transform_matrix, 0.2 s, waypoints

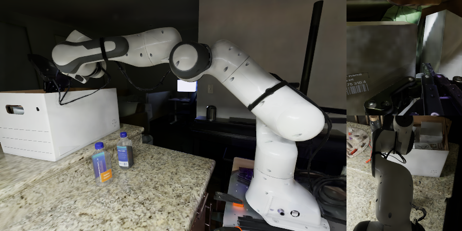R 898 220 335, 61 24 -75, 78 -2 63, 0. Camera 109 525 407, 44 -87 -24, -89 -45 -2
matrix: -0.138 0.780 0.611 0.898 0.970 -0.017 0.242 0.220 0.199 0.626 -0.754 0.335; gripper: 0.000

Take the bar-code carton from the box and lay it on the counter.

matrix: -0.154 0.832 0.533 0.879 0.972 0.029 0.234 0.220 0.179 0.554 -0.813 0.328
